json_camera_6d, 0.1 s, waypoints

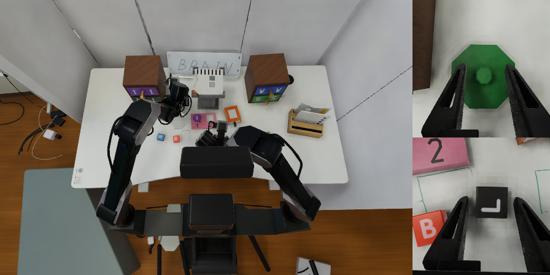R 65 -2 1021, 9 -37 93, 99 12 -4, 50. L -131 -195 1051, -2 -46 89, 100 -3 0, 44. Camera 983, 0 -32 -95
{"right": {"position": [0.065, -0.002, 1.021], "rotation": [0.096, -0.922, -0.375, 0.992, 0.121, -0.044], "gripper": 0.050}, "left": {"position": [-0.131, -0.195, 1.051], "rotation": [-0.028, -0.890, -0.456, 0.999, -0.034, 0.004], "gripper": 0.044}}

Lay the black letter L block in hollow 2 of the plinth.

{"right": {"position": [0.064, -0.002, 1.021], "rotation": [0.097, -0.924, -0.371, 0.991, 0.124, -0.049], "gripper": 0.046}, "left": {"position": [-0.131, -0.195, 1.051], "rotation": [-0.028, -0.890, -0.455, 0.999, -0.036, 0.008], "gripper": 0.044}}
